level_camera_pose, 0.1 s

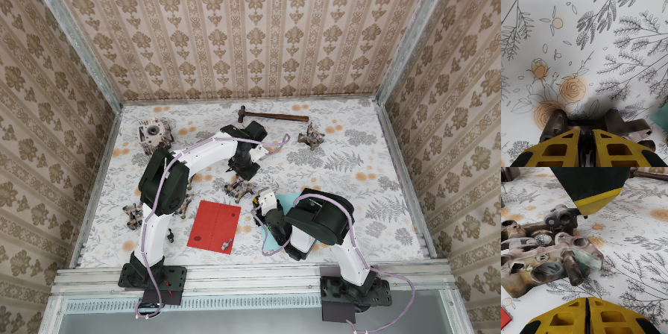R 3 915 428, -43 31 85, 89 1 45, 0. L -36 881 508, 9 99 10, 71 1 -70, 6. Camera 946, -2 85 52, 100 3 0
R501729357457531585589501545000 L491720377509599510571501430006

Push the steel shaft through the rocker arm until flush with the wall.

R501729357457531585589500545000 L491720377509599510571501430000
